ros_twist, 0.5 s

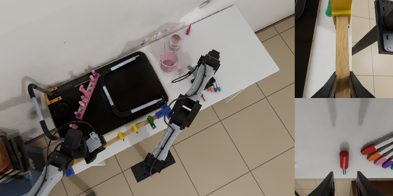R 218 -635 56, -22 -1 -98, 2 -100 0, 31. L 176 -77 113, -10 -65 -75, -98 -5 18, 16. Camera 15 -224 1249, 23 -12 -97, -45 -89 0

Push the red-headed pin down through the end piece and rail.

right_twist: {linear: {x: -0.008, y: 0.000, z: -0.037}, angular: {x: 0.01, y: -0.01, z: 0.01}}
right_gripper: {position: 0.030}
left_twist: {linear: {x: 0.000, y: 0.000, z: 0.000}, angular: {x: 0.00, y: 0.00, z: 0.00}}
left_gripper: {position: 0.000}
